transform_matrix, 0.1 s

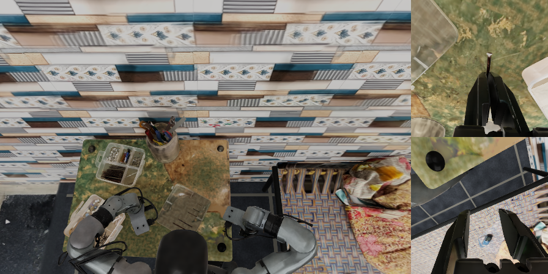R 182 -177 96, -2 0 -100, 90 -44 -2, 35. L 231 215 55, 0 1 -100, -41 91 1, 2. Camera 29 -46 1142, 44 3 -90, 4 -100 -1
right matrix: 0.438 0.899 -0.019 0.182 0.899 -0.438 0.005 -0.177 -0.004 -0.019 -1.000 0.096; gripper: 0.035
left matrix: -0.913 -0.408 0.001 0.231 -0.408 0.913 0.011 0.215 -0.005 0.010 -1.000 0.055; gripper: 0.002

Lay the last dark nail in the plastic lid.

right matrix: 0.437 0.899 -0.019 0.182 0.899 -0.437 0.005 -0.177 -0.004 -0.019 -1.000 0.096
left matrix: -0.914 -0.406 0.000 0.232 -0.406 0.914 0.001 0.213 0.000 0.001 -1.000 0.058; gripper: 0.000
